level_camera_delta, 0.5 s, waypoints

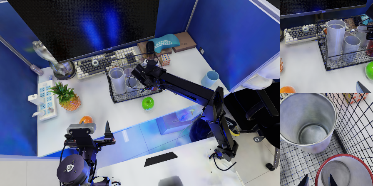R 62 658 443, 11 75 65, 99 -1 -15, 20. L -167 496 123, -2 31 95, 100 -1 3, 87. Camera 773, 0 89 46, 100 0 0

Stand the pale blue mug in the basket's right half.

R500475490500500500499 L499501500500500500501
